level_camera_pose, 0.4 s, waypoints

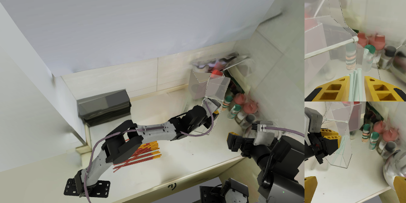R 353 595 253, 5 54 84, 100 1 -6, 94. L 298 698 429, 79 22 57, 59 -5 -80, 17. Camera 875, 0 83 56, 100 0 0
R588649313505554584600501494094 L574675357579522557559495420017

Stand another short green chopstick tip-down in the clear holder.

R588649313505555583600501493094 L572672357579521557559495419016
